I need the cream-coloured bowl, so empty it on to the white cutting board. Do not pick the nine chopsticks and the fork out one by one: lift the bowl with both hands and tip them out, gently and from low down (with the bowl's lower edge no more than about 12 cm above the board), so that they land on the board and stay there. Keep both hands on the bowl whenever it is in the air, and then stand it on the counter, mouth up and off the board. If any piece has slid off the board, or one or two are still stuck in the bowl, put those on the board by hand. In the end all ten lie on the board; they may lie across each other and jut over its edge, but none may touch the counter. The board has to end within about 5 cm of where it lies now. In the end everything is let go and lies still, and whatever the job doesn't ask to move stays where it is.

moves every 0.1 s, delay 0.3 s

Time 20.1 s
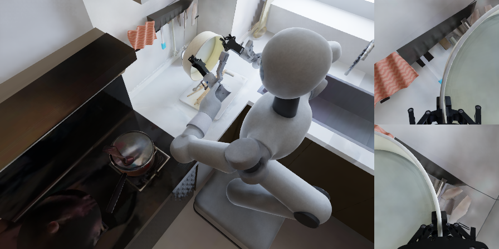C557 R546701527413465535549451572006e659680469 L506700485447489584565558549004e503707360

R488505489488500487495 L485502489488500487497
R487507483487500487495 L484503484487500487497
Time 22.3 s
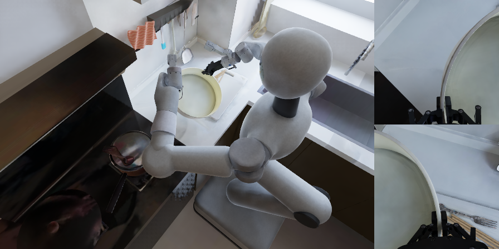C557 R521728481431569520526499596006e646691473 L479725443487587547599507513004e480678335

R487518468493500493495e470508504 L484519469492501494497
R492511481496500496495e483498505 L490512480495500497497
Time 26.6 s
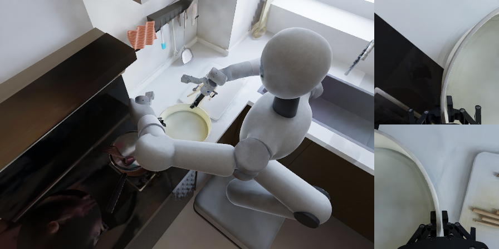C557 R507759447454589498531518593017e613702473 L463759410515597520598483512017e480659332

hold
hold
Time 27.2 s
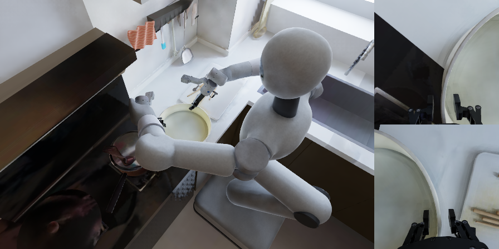C557 R507759446454589498531518593029e613702473 L463759409515597519598483512030e480659332

R497462503500499501527 L500464502501500500527
R497466503501499501527 L500468502501500500527
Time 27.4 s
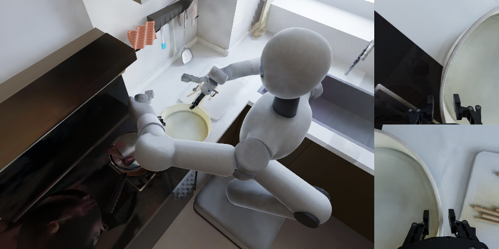C557 R507755446455589497532519593029e612700474 L463755409515597519598483512030e480657331

R497479503501500501519e497484506 L500482501501500500518e504484500
R497490502501500501505e499489504 L500493501e503490502
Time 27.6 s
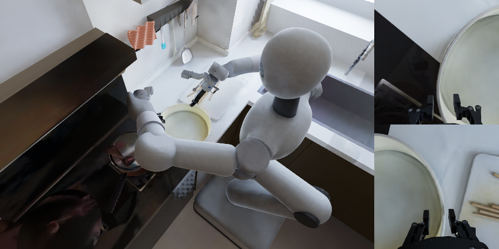C557 R507749446455589497531519593033e612698475 L463748409515597519598483512034e480653330

R499497503
R499498501 L502500501
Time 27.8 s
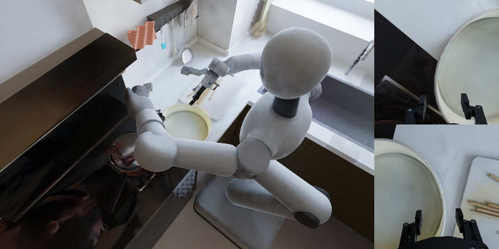C557 R507743446455589497531519593053e611695476 L463742409515597520598483512054e481650329

L503500501
L502500501
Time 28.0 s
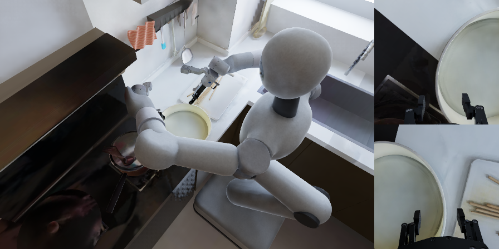C557 R507742446454589497531518593056e610694477 L462742409514597520598484512056e481648329

hold
hold
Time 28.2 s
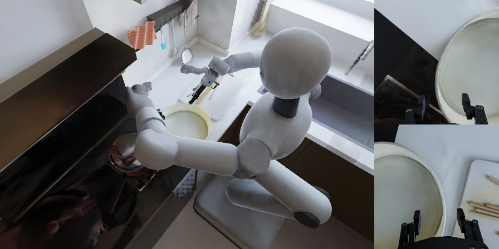C557 R507742446454589498531518593056e610693477 L462742409514597520598483512056e481648329

hold
hold
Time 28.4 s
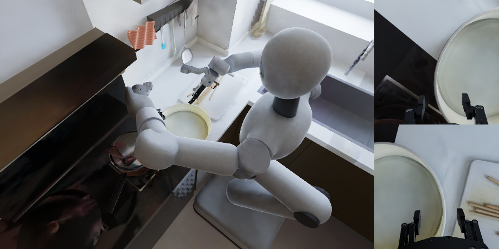C557 R507742446454589498531518593056e610693477 L463742409514597520598483512056e482648329

hold
hold
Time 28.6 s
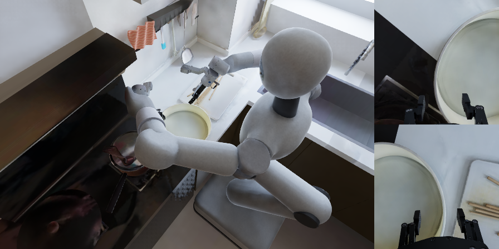C557 R507742446454589498531518593056e610693477 L463742410515597520598483512056e482648329

hold
hold
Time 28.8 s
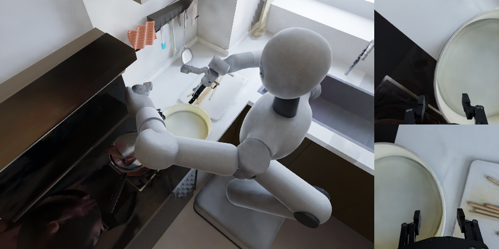C557 R507742446454589498531518593056e610693477 L463742410515597520598483512056e482648329

hold
hold
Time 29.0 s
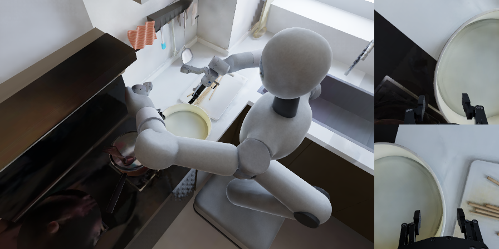C557 R507742446454589498531518593056e610693477 L463742410515597520598483512056e482648329

hold
hold
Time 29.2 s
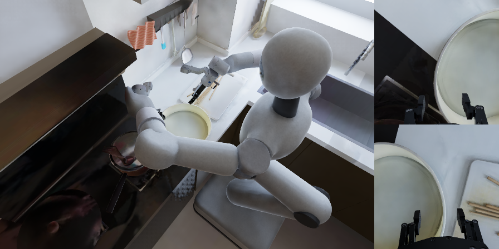C557 R507742446454589498531518593056e610693477 L463742410515597520598483512056e482648329

hold
